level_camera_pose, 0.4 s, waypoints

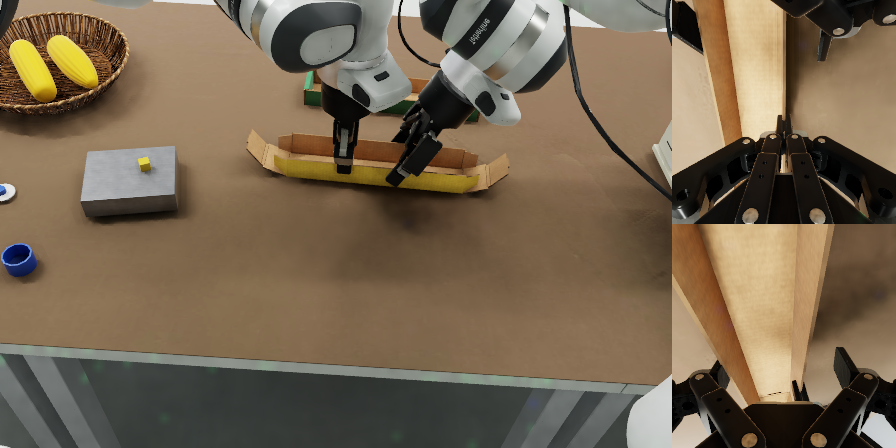R 112 693 734, -51 85 -12, -10 -19 -98, 88. L 41 685 725, 0 100 0, -9 0 -100, 3. Camera 721, 3 75 66, 100 -4 0
R528673433449585488490481402088 L510671431500600500491500400003

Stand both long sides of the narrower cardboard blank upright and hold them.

R529675433451587504491500400087 L510672431500600500491500400000
